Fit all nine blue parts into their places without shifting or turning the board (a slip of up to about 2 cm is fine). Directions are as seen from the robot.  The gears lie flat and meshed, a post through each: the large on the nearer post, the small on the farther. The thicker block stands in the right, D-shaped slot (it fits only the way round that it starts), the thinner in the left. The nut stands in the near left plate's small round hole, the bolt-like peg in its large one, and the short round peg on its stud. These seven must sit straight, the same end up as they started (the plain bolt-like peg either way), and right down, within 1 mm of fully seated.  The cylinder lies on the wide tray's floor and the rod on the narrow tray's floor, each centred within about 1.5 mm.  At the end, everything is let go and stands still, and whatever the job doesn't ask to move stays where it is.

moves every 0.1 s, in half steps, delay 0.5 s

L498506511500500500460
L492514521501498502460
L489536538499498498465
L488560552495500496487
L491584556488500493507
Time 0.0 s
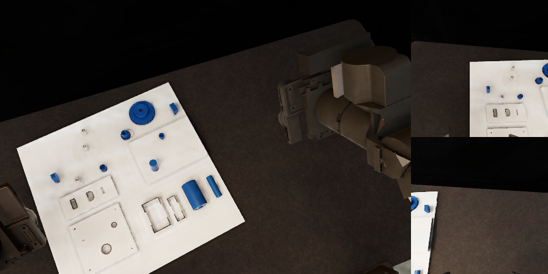C568 R542636319470567568591499541073 L426635269468566568590499543073

L492594555485500491500
L496592545486498493500
L495594544484498494500
L496592545484498494500
L495594544483498492500
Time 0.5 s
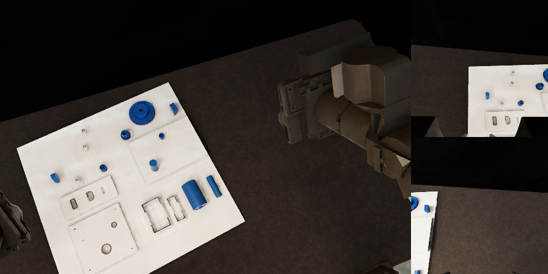C568 R542636319470567568591499541073 L425639276469566568591499542027

L493592545483498492500
L492574543487498494500
L492556543492498498500
L494538532
L496534527494498499500
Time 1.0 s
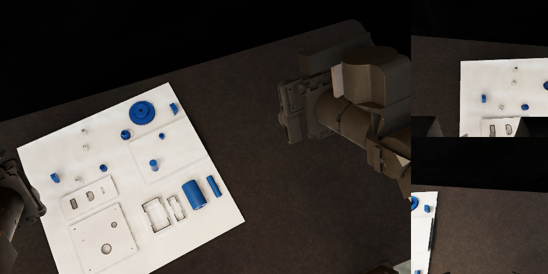C568 R542636319470567568591499541073 L424653284473573562591498542026

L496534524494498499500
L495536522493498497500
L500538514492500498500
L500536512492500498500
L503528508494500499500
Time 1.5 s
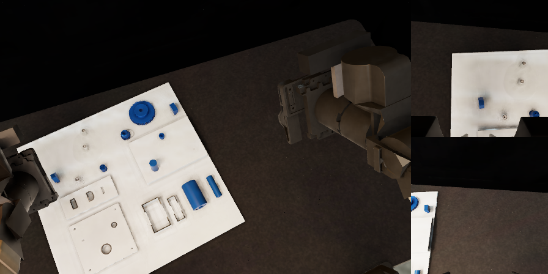C568 R542636319470567568591499541073 L423666291476579556591498542026

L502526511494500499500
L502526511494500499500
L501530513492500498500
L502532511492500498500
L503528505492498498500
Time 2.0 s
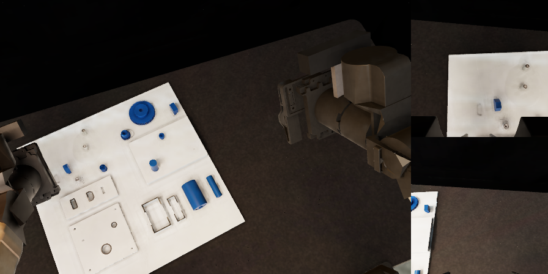C568 R542636319470567568591499541073 L422670294477580555591498541026

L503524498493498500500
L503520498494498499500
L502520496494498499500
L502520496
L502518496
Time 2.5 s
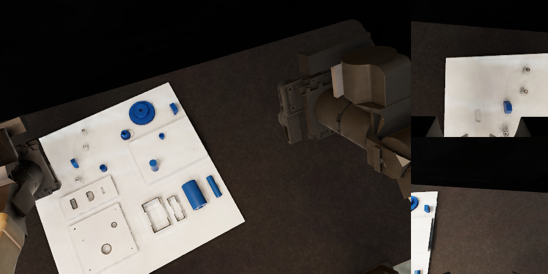C568 R542636319470567568591499541073 L421672297477581554591498541026

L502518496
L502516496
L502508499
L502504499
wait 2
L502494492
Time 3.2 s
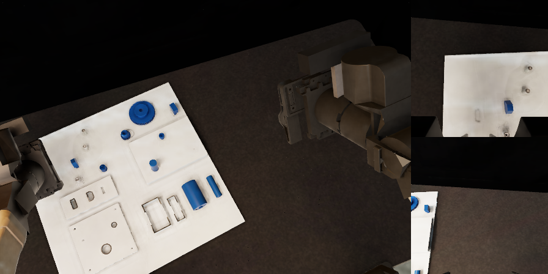C568 R542636319470567568591499541073 L422674296477582552591499542026

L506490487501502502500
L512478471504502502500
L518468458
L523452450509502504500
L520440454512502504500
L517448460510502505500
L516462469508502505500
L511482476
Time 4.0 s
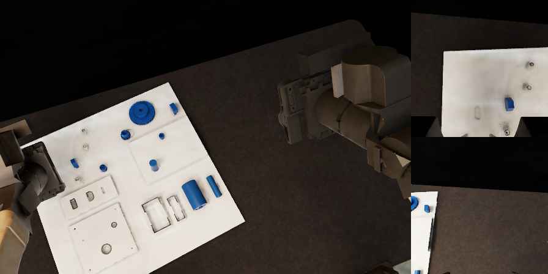C568 R542636319470567568591499541073 L423675293477583551591499542026

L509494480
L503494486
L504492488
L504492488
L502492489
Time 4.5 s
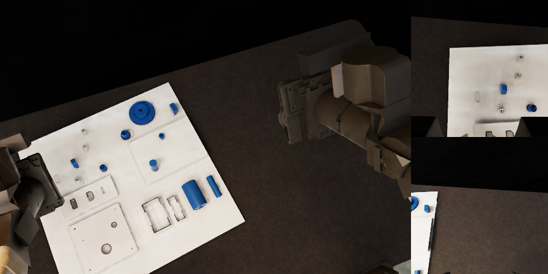C568 R542636319470567568591499541073 L426667288476579556591499541026

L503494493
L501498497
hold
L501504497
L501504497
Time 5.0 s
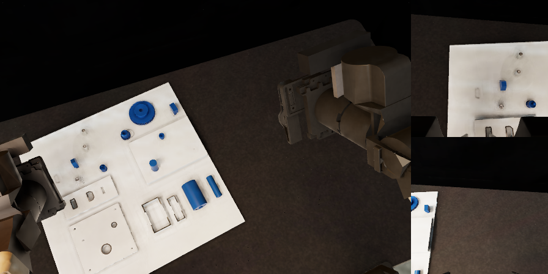C568 R542636319470567568591499541073 L426666287475579556591499541026

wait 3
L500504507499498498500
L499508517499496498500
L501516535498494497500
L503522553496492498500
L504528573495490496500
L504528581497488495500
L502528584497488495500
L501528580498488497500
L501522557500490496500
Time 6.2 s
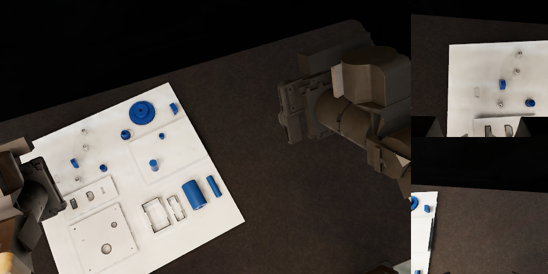C568 R542636319470567568591499541073 L427667288475579555591499542026

L502520548500492496500
L501520542500492496500
L499516546501492497500
L500524533499494498500
L501530521496496498500
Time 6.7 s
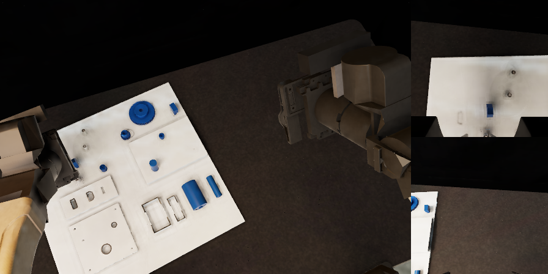C568 R542636319470567568591499541073 L429673303475582552590499544026

L499532513495496496500
L499528513496496498500
L498526515496496498500
L498524515
L498524515498496497500
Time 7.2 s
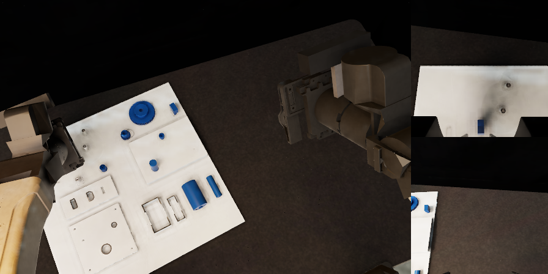C568 R542636319470567568591499541073 L429676308475583550589499546026

L498524515
L498518515
L498512515
L499508517
L499506517
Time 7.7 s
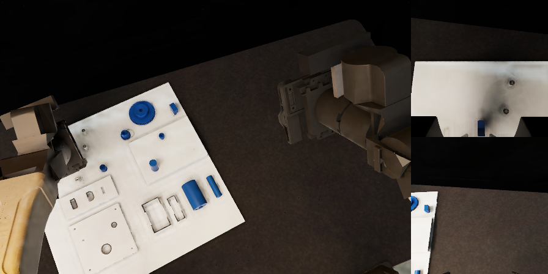C568 R542636319470567568591499541073 L429680307475584547589500546026

L499506517
L499506513
L500506507
L500504504
L500500504
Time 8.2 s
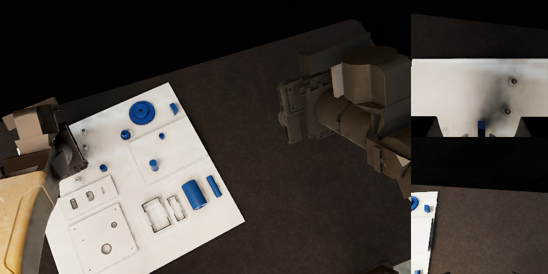C568 R542636319470567568591499541073 L429681308475585547589500547026

L499498506
L499498506
L499498503
hold
hold
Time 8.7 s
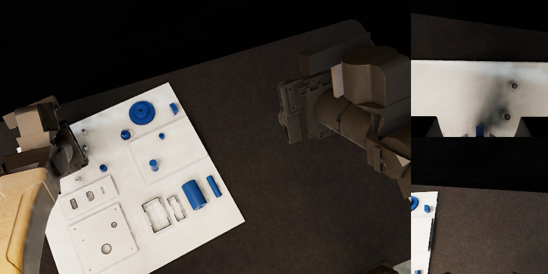C568 R542635319470567568591499541073 L429683309475585546588500548026

L500500500500500500474
L500500500500500500474
L502488499503500501488
L502476499506500501493
L507452496509502499493
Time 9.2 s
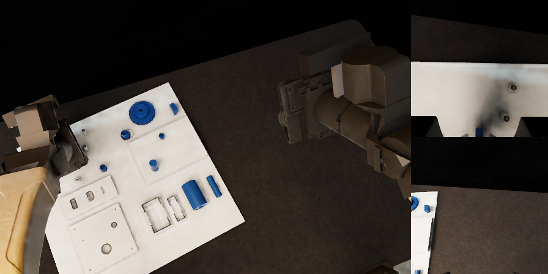C568 R542635319470567568591499541073 L429682309475585547588499548026

L512430492515504498494
L517422468514506489494
L521422444513508482493
L518446417504506476494
L512474400495506474494
L507494407490504478494
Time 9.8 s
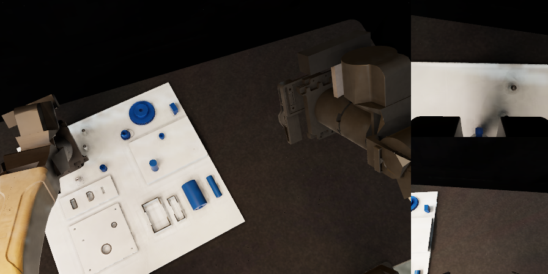C568 R542635319470567568591499541073 L429681310475584548588499548007

L508502412489504479494
L511498421491504482493
L510494434493504485494
L507496444492502488494
L503502453494502490494
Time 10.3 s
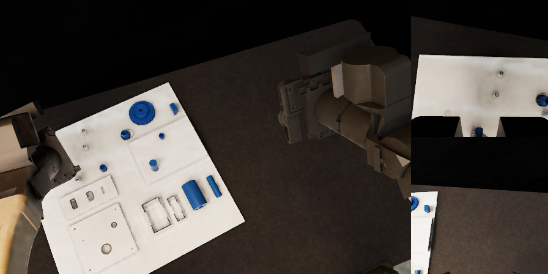C568 R542635319470567568591499541073 L431671299485584553588487546007

L505514459492502491494
L505518463490502492494
L503516472491502494494
L503518475491502494494
L503522475490502495494
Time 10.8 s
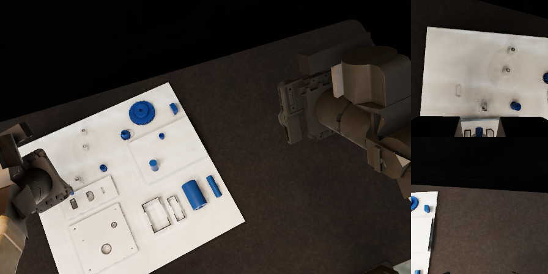C568 R542635319470567568591499541073 L432673291492587549587481546007

L501528476490502495494
L501530476487502494494
L501528476488502493494
L502522477490502495494
L500512478492502495494
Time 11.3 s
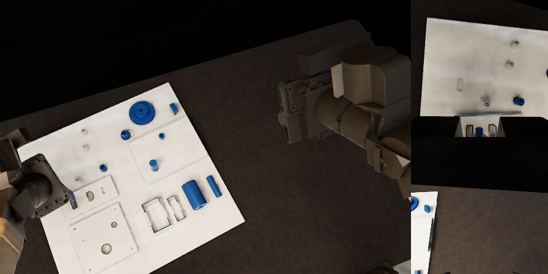C568 R542635319470567568591499541073 L432674289494588548586481547007

L500508481493502497494
L500506481495502496494
L500506481495502496494
L500506481495502496494
L500506481
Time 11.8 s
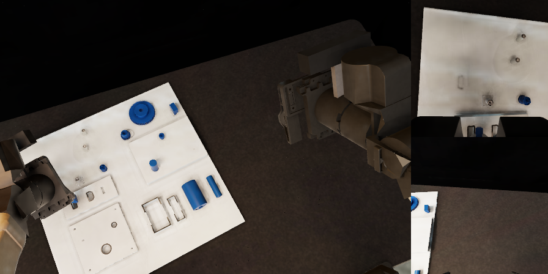C568 R542635319470567568591499541073 L432678289495589544586481547007

L500504486
L504504491
L503504493
L502502496
hold
hold
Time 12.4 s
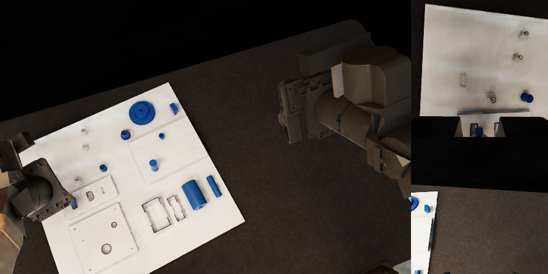C568 R542635319470567568591499541073 L431678287497590543586481547007

L499496503
L499496503
L499496503
L499496503
L499496503
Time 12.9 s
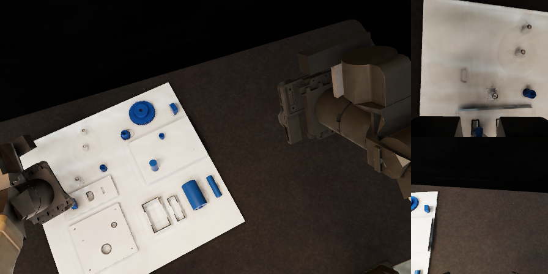C568 R542635319470567568591499541073 L432679286498591542586481547007

L499496503
L499496503
L499496503
L499496503
L499496503
L499496503
L499496503
L499502503
L498508504497500499494
L498512504
L498516504
L498518504494500499494
L497520502
L497520499493500500494
L497518495493500500494
L490516492492498503494
L487518487490498504494
L481516486490496506494
L474516486491496508494
L473514491494496509494
L473512498495496508494
L471510507500496507494
L469506515503496508494
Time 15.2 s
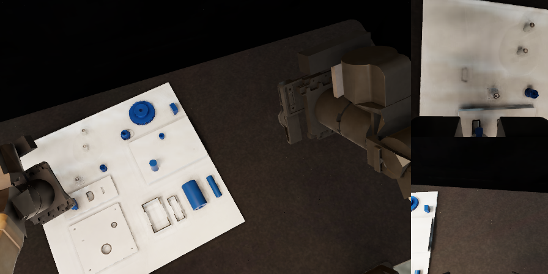C568 R542635319470567568591499541073 L432680286497591541586482547007

L460504523506494513494
L451502531509494518494
L463504524508494523494
L479510511507496526494
L500514500505500526494
L513514491501502523493
L512514492499502517494
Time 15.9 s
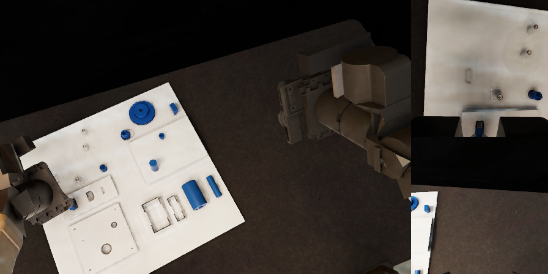C568 R542635319470567568591499541073 L430680286495591542586483548007

L513516491496502512494
L514518489496502509494
L519522488495502508494
L519522488496502505494
L522524486494504502494
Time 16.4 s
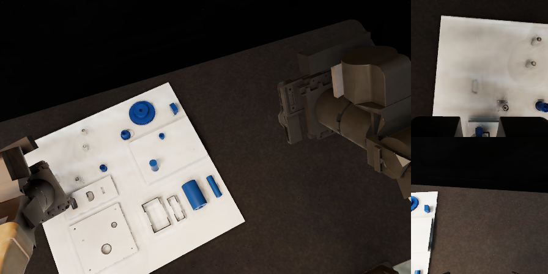C568 R542635319470567568591499541073 L428680288481587546587493548007

L525526484493504500494
L530528483492506498494
L530528483491506496494
L527528483491506496494
L524528482490504495494
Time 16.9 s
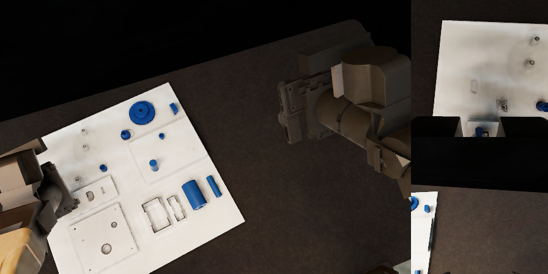C568 R542635319470567568591499541073 L429680288476585547587498549007

L523528480490504495494
L523528480490504495494
L523528480490504495494
L521528482488504493494
L520526483488504493494
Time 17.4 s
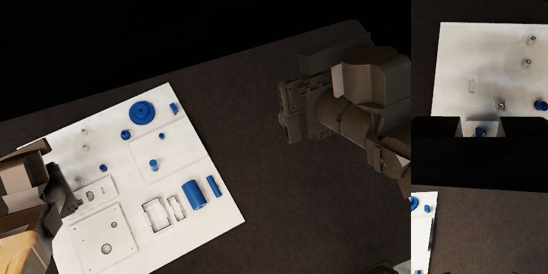C568 R542635319470567568591499541073 L430680288474584549588499548007

L519526481488504493494
L519526481488504493494
L519526481488502493494
L517526482488502493494
L516526480488502493494
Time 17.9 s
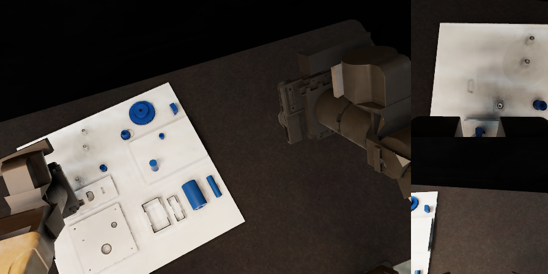C568 R542635319470567568591499541073 L430680288474583549588500547007

L513522482491502494494
L511516484492502495494
L509510485495502496494
L506506487
L502500489496500498494
L502496492499500498494
L500490493500500500494
L497484495501498502494
L493480497504498502494
L492476498505498504494
L494472499506498501494
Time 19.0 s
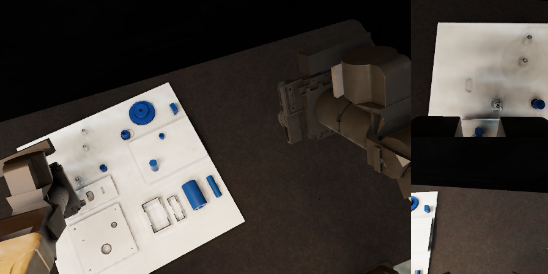C568 R542635319470567568591499541073 L431680288474583549588500547007

L496470500
L495468503507500496494
L498468501504500491494
L497466502503500486494
L495462508504500483494
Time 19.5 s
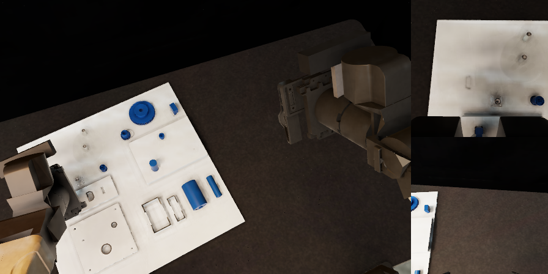C568 R542635319470567568591499541073 L431680286475584549589499547007

L490458511504498481494
L485458514505496482494
L483460518505496482494
L484468515504496483494
L480474517503496486494
